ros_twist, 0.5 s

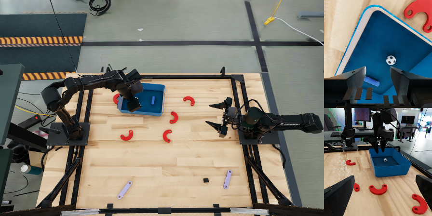R 54 -218 177, 29 95 -13, 96 -28 4, 80. L 179 164 78, 6 -20 -98, 91 42 -3, 42. Camera -289 18 1036, 40 -1 -92, -1 -100 1

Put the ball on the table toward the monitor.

right_twist: {linear: {x: 0.000, y: 0.000, z: 0.000}, angular: {x: 0.00, y: 0.00, z: 0.00}}
right_gripper: {position: 0.080}
left_twist: {linear: {x: 0.048, y: -0.010, z: -0.026}, angular: {x: 0.30, y: 0.10, z: 0.10}}
left_gripper: {position: 0.041}
